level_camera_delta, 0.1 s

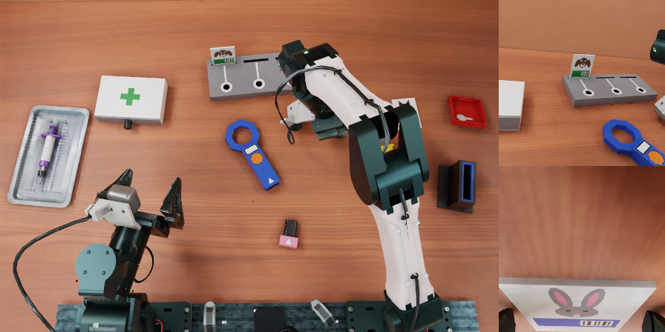R 196 882 400, 50 87 2, -3 0 100, 71. L -177 718 213, 25 8 97, 95 -21 -23, 96. Camera 897, -1 95 32, 100 1 0

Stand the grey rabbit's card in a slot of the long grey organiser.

R503499497500500500501
